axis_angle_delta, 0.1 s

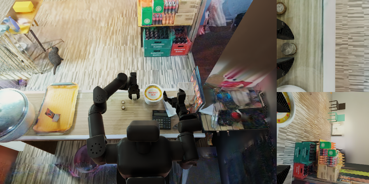R 474 -236 207, 95 13 -28, 13 -99 0, 105. L 520 48 29, 0 0 -100, 0 -100 0, 39. Camera -173 21 1274, 51 -1 -86, -4 -100 -2

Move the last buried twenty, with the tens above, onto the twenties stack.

left position: 0.0 0.0 -0.6; rotation: -0.29 0.52 0.80 0.2; gripper: 4.0
